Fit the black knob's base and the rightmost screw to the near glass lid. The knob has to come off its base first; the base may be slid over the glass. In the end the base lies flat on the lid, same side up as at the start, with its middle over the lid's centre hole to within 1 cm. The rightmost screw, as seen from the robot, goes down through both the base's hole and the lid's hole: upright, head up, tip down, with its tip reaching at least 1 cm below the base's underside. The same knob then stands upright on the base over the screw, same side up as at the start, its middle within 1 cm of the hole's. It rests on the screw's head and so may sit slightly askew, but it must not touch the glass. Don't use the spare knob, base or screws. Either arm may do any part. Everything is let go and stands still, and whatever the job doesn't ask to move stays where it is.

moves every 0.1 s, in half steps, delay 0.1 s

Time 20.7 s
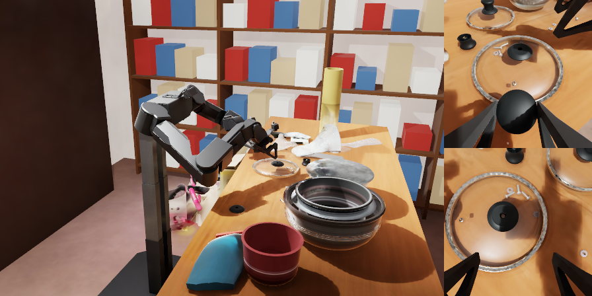C519 R553661683547584528551499414084e483639610 L538665722557552436426499433046e511652825

R529528535496492508500e534466526 L492482509
R531526536496492506500e536460526 L497482505
R523510511492496503500 L499482504
R517510513497498503500 L497484505
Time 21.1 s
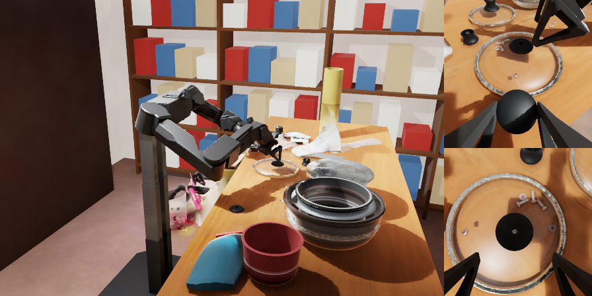C519 R557665689543586528555500417084e489636615 L537664723557551436426499433046e508653827

R512516517497496505500 L497490505
R513514521499494503500e518478517 L499494504
R512510517499496503500e517472513 L501496502
R513506506 L503498503
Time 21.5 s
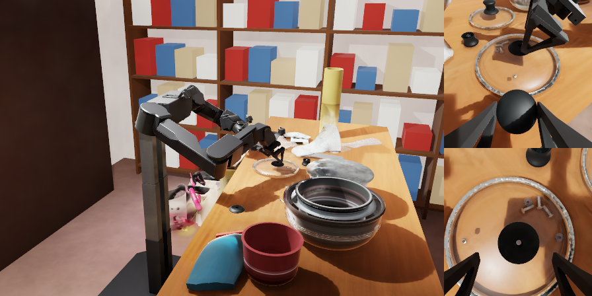C519 R559669692540587529558501418084e492634617 L536663723558550436426499433046e508653828

R511504513499498503500 Le492510501
R508508516 Le492512501
R509508514499496503500
R508506510e512480511 L496506495
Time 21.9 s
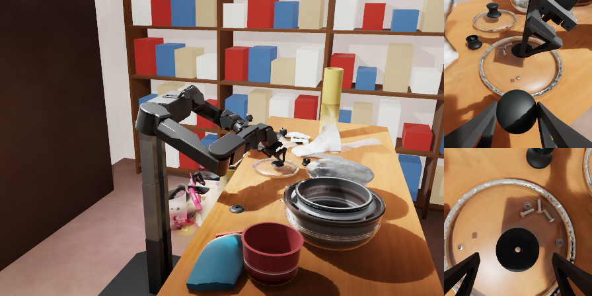C519 R562670694538588528559500419084e494632619 L537662724559550436426501433046e507653828

R504502507e508480506 L496504495
R504494501 L498504494
R503496501 L499502496
hold
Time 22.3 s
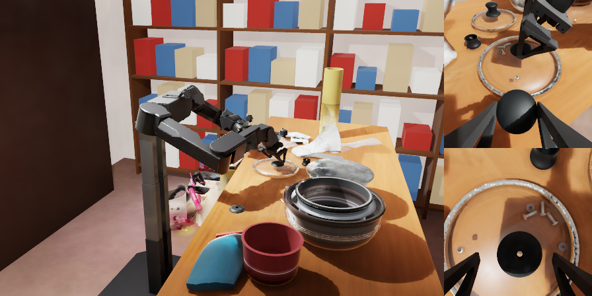C519 R562671695538588528560500420084e494631620 L537662724558550436426500433046e507653828

hold
hold
R501496502
R501496502
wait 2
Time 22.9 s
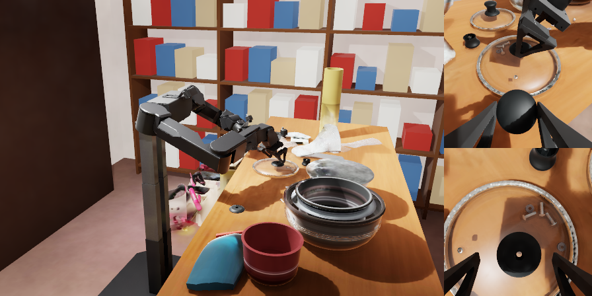C519 R562670695538588528560500420084e495630620 L537662724558550436426500433046e507654828

hold
R501506497500500500492
R504510494500500500492
R505516490498500501495
R501514491
R500514494
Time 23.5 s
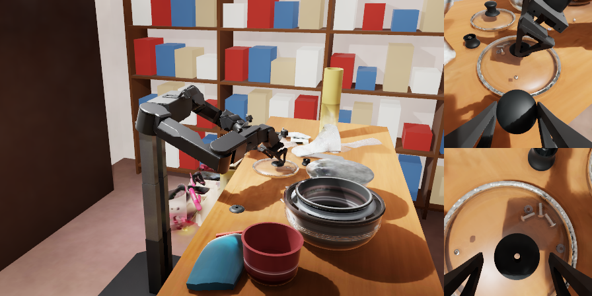C519 R563671694538588528560500420076e495630620 L537662724558550436426500433046e507654828

R501514496
R499514496
R499510496
R499508496
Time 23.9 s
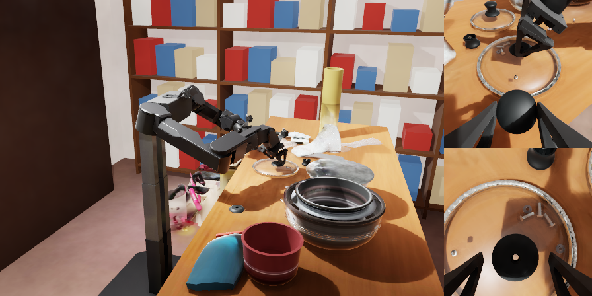C519 R563672694538588528560499420076e495630620 L537662724558550436426500433046e507654828

R499508496
R499508496
R499508496
R499508496
R499508496
R499506496
R499504496
hold
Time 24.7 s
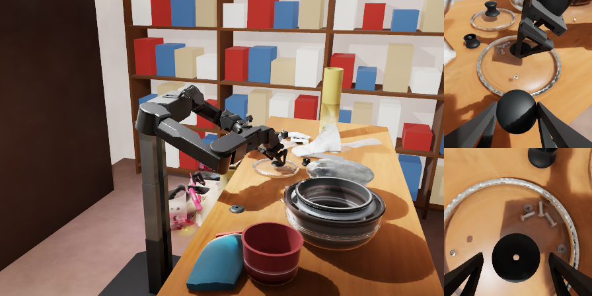C519 R563673694538588528560499420076e495631620 L537662724558550436426500433046e507654828

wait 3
R499502498500500500495
R499506496500500500495
R497508497500500500492
R499508496501502502495
R499506496500500500492
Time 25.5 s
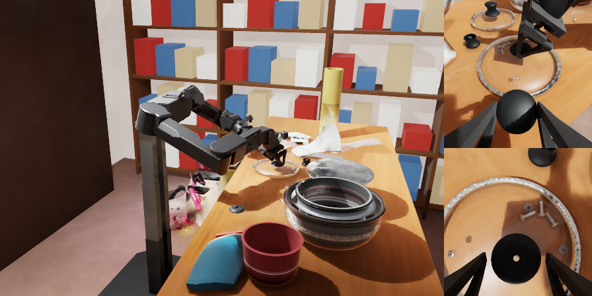C519 R563674694538588528560500420066e494631620 L537662724558550436426500433046e507654828

R499502498500500500492
R499502496500500500492
R499502496500500500492
R499502496500500500492
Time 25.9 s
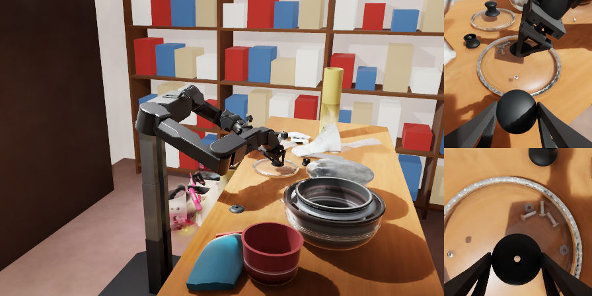C519 R563674694538588528560500420056e494632620 L537662724558550436426500433046e507654828

R499502496501500502493
R498502494499502503495
R498504494
R499504496
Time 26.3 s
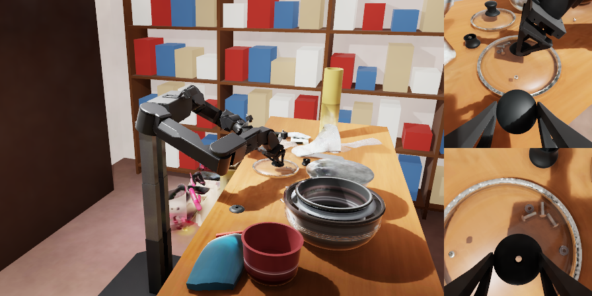C519 R563674694539588529560500420052e494632620 L537662724558550436426500433046e507654828

R499504496
R499500496499500503507
R497496497
R497494503
R497494509
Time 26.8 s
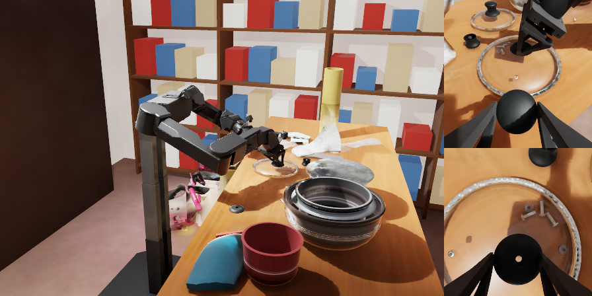C519 R563674694538588528560500420052e494632620 L537662724558550436426500433046e507654828

R496494512
R493494517
R492494522
R492494526
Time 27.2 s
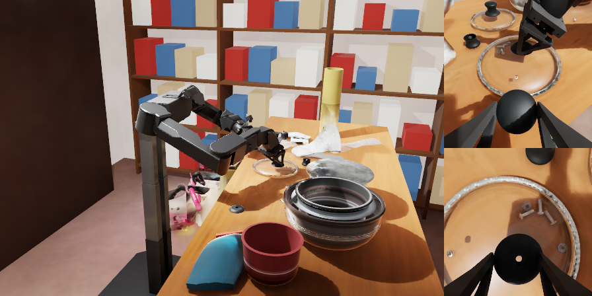C519 R563674693538588527558500419051e494632620 L537662724558550436426500433046e507654828

R492496526
R492496526
R493496523e507490508
R493496523e507490508
